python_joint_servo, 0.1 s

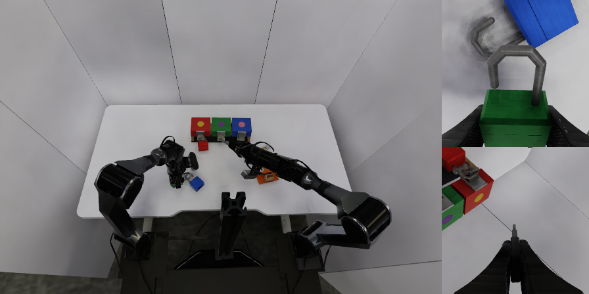R joints 30 78 -39 -53 -21 -86, 300 -35 257, 59 73 -35, -32 61 73, 7. L joints -28 98 -53 4 53 44, 244 192 68, -9 9 -99, -96 -26 6, 48. Camera -140 27 1003, 50 -2 -86, -1 -100 2
right.servo_j([0.525, 1.369, -0.686, -0.920, -0.375, -1.501])
right.gripper.move(0.007)
left.servo_j([-0.490, 1.713, -0.923, 0.070, 0.926, 0.777])
left.gripper.move(0.048)

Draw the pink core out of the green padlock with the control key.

right.gripper.move(0.000)
left.servo_j([-0.363, 1.728, -1.063, -0.222, 1.047, 0.622])
left.gripper.move(0.005)
